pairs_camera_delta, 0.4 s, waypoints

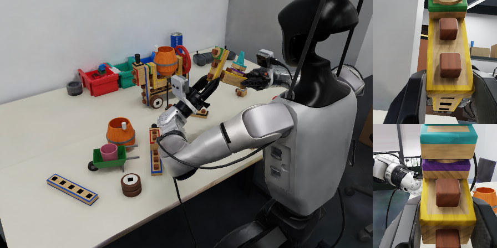R 160 -129 930, -82 13 -55, -55 -43 72, 31. L 73 -126 869, 68 -72 11, 55 41 -73, 31. Camera 625, 0 -82 -57

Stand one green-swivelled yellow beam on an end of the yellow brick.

R: position x=+1 y=-1 z=+1 rotation rx=-0.4 ry=+0.2 rz=+0.0 grip=-31 | L: position x=+3 y=-10 z=-6 rotation rx=+1.5 ry=-0.4 rz=+0.4 grip=-31
